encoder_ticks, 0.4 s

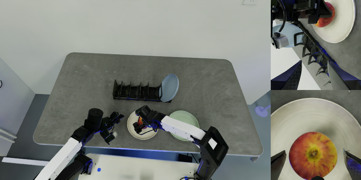R joints 52 103 69 -32 7 12, 276 11 53, 33 24 -91, 61 -79 1, 87. L joints -23 47 35 -23 20 120, 239 142 172, 56 -60 -56, -18 57 -80, 39. Camera -92 44 959, 55 4 -84, 9 -100 1
2644,3217,2829,1689,2129,2189,87,1792,2583,2443,1782,2276,3408,39

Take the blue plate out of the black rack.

2651,3129,2859,1580,2173,2241,88,1792,2583,2443,1782,2276,3408,40
